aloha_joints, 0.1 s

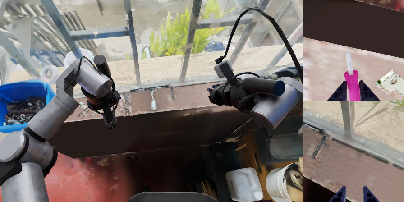R joints -74 -83 58 -109 -85 50 -72, 499 -204 146, 56 36 -75, 53 -85 0, 21. L joints -72 45 -47 -72 70 94 -150, 474 194 15, 0 0 -100, -36 93 0, 16. Camera 151 0 850, 39 2 -92, 0 -100 -2
[-1.248, 0.790, -0.823, -1.264, 1.224, 1.643, -2.621, 0.15, -1.289, -1.457, 1.007, -1.909, -1.481, 0.875, -1.264, 0.20]

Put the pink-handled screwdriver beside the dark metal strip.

[-1.276, 0.805, -0.810, -1.284, 1.246, 1.682, -2.623, 0.00, -1.289, -1.457, 1.007, -1.909, -1.481, 0.875, -1.264, 0.21]
